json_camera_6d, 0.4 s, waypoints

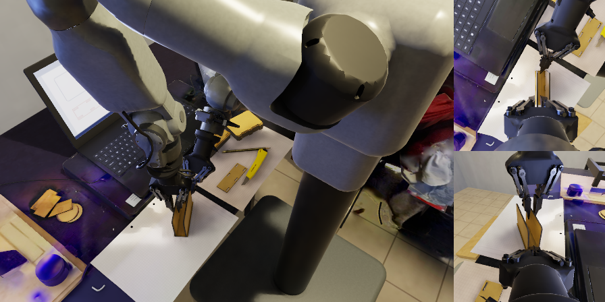R -108 133 882, -32 95 1, -91 -31 26, 0. L -124 143 807, 0 68 73, 100 5 -5, 14. Camera 763, 0 -66 -75
{"right": {"position": [-0.108, 0.133, 0.882], "rotation": [-0.252, -0.070, -0.965, -0.915, -0.309, 0.261], "gripper": 0.000}, "left": {"position": [-0.124, 0.143, 0.807], "rotation": [0.070, -0.732, 0.677, 0.998, 0.052, -0.046], "gripper": 0.014}}

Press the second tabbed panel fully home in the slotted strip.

{"right": {"position": [-0.107, 0.130, 0.883], "rotation": [-0.256, -0.061, -0.965, -0.914, -0.309, 0.263], "gripper": 0.000}, "left": {"position": [-0.123, 0.134, 0.807], "rotation": [0.065, -0.744, 0.664, 0.998, 0.049, -0.043], "gripper": 0.015}}
